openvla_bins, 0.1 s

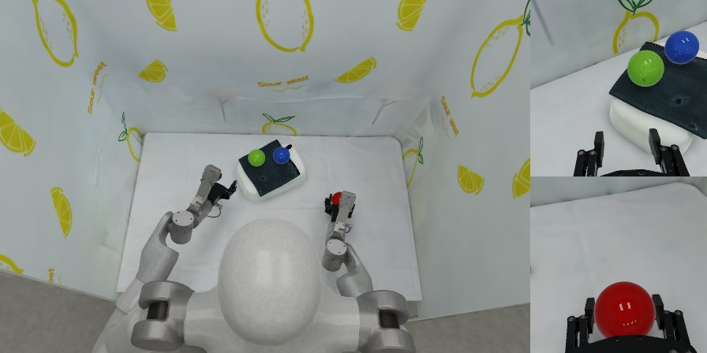R 259 84 1311, 23 -59 77, 97 21 -12, 60. L -130 16 1254, 40 -51 76, 89 42 -19, 49. Camera 1288, -1 -40 -92

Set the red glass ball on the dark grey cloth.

117 121 120 128 125 125 163 128 128 128 128 128 128 177
